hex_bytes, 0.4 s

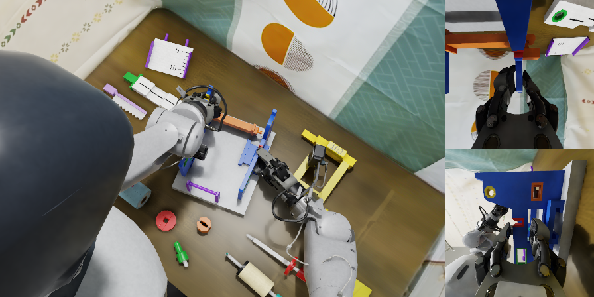R 90 1015 345, -62 0 78, 0 100 -1, 39. L -35 975 478, 25 71 65, -93 -1 36, 11. Camera 1105, 0 94 33, 100 0 0

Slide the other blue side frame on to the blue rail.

80180B879800800800AE4800800800800800800FFF
